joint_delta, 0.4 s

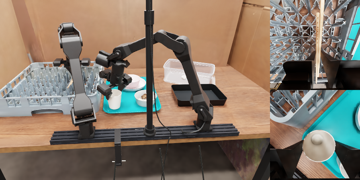R joints 64 116 89 -49 5 18, 207 138 84, 19 18 -96, 71 -71 1, 74. L joints 16 116 103 -78 0 17, 370 355 131, -1 0 -100, -2 -100 0, 11. Camera -611 104 556, 87 -8 -48, -9 -100 0

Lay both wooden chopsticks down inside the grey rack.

R501504489516500501500 L501500500500500500489
